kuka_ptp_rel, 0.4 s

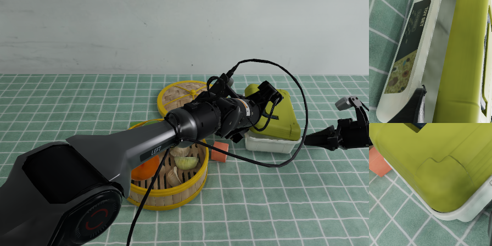R joints -22 126 -80 67 63 -94, 463 -288 43, 40 72 -57, 63 -67 -41, 0. L joints -43 135 -115 2 14 -72, 487 -157 111, 62 -58 -52, 13 -58 80, 93. Camera 14 27 513, 74 -2 -68, -2 -100 1

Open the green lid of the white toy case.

R: PTP_REL {A1 0.40, A2 -0.34, A3 1.21, A4 0.64, A5 -0.61, A6 -0.84}
L: PTP_REL {A1 -1.28, A2 1.76, A3 -3.73, A4 0.07, A5 0.23, A6 -0.18}
L: GRIP(91.8)
